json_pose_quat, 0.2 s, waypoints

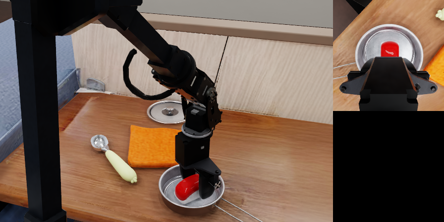R 261 -87 25, 1 -1 -100, 65 76 0, 42. Camera -180 -172 419, 83 26 -50, 30 -95 0
{"arm": {"position": [0.261, -0.087, 0.025], "rotation": [0.004, 0.349, 0.937, -0.003], "gripper": 0.042}}

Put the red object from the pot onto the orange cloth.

{"arm": {"position": [0.259, -0.085, 0.023], "rotation": [0.003, 0.348, 0.937, -0.003], "gripper": 0.030}}
